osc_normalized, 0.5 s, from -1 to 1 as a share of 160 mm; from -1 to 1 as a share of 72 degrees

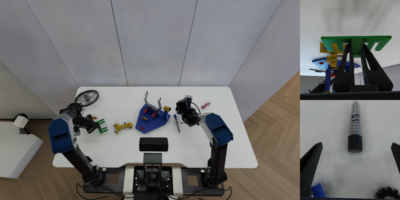R 420 -215 53, 74 -15 -65, -19 -98 1, 96. L 275 344 59, 22 -43 -87, 88 48 -2, 14. Camera -139 4 951, 57 2 -82, 2 -100 -1

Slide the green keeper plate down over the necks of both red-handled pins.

[0.000, 0.000, 0.000, 0.000, 0.000, 0.000, -1.00, 0.002, -0.011, -0.001, 0.004, -0.002, -0.006, 1.00]
